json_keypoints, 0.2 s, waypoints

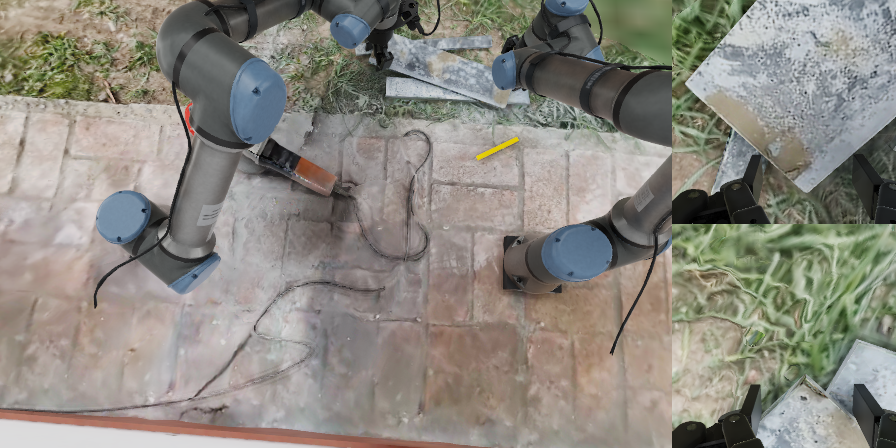R 511 -415 24, 0 0 -100, -88 -47 0, 63. L 538 -37 26, 0 0 -100, -88 -48 0, 63. Camera -171 22 1122, 21 1 -98, 8 -100 1
{"right": {"points": [511.0, -414.9, 143.8, 547.5, -395.4, 23.7, 474.1, -434.9, 23.9]}, "left": {"points": [538.4, -36.4, 145.9, 502.2, -56.6, 26.0, 574.5, -16.9, 25.9]}}

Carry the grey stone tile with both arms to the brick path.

{"right": {"points": [511.1, -414.8, 145.1, 542.5, -398.2, 25.1, 480.0, -431.8, 25.1]}, "left": {"points": [538.4, -35.4, 143.7, 507.4, -52.7, 23.8, 569.2, -18.7, 23.6]}}
